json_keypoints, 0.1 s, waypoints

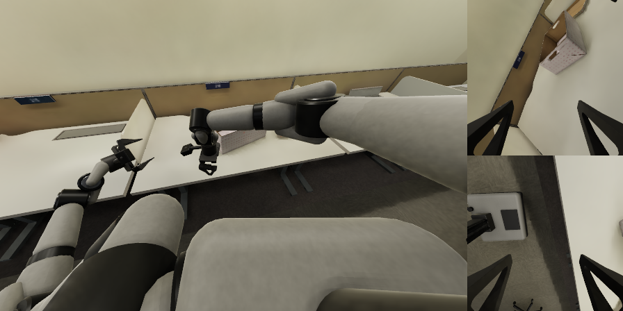R 434 158 196, 3 3 -100, 100 -4 3, 89. L 461 430 264, 81 -55 -20, -46 -39 -80, 84. Base. Camera 63 62 641, 69 0 -72, 0 -100 0
{"right": {"points": [429.9, 154.4, 315.5, 379.2, 160.5, 193.9, 488.6, 156.4, 197.4]}, "left": {"points": [363.1, 495.8, 287.7, 437.0, 409.7, 222.5, 484.6, 450.7, 305.8]}, "base": [0.0, 0.0, 0.000]}

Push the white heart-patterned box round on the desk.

{"right": {"points": [429.5, 176.7, 322.7, 377.2, 179.1, 201.6, 486.6, 179.1, 203.9]}, "left": {"points": [362.5, 495.6, 287.8, 437.1, 409.8, 222.7, 484.5, 451.7, 306.4]}, "base": [0.0, 0.0, 0.001]}
